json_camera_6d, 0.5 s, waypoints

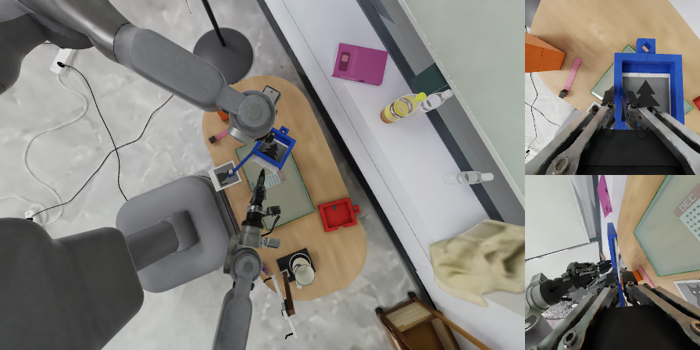R 0 -11 636, 16 -90 40, -20 36 91, 11. L -1 -136 668, 7 -6 100, 87 49 -3, 14. Camera 841, 0 -6 -100
{"right": {"position": [0.000, -0.011, 0.636], "rotation": [0.967, 0.225, 0.123, -0.200, 0.363, 0.910], "gripper": 0.011}, "left": {"position": [-0.001, -0.136, 0.668], "rotation": [0.486, -0.870, -0.081, 0.872, 0.489, -0.030], "gripper": 0.014}}

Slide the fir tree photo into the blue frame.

{"right": {"position": [0.000, -0.010, 0.636], "rotation": [0.967, 0.226, 0.122, -0.200, 0.362, 0.911], "gripper": 0.000}, "left": {"position": [-0.001, -0.136, 0.668], "rotation": [0.486, -0.870, -0.082, 0.871, 0.490, -0.032], "gripper": 0.000}}
